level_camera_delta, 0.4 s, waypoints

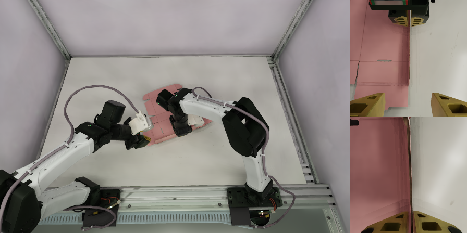R 22 817 379, 2 100 -2, 35 -2 -94, 1. L -113 734 329, 65 72 25, 36 -1 -93, 37. Camera 852, 0 87 49, 100 0 0

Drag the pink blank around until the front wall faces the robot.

R497497501501500502499 L500500500500500500499
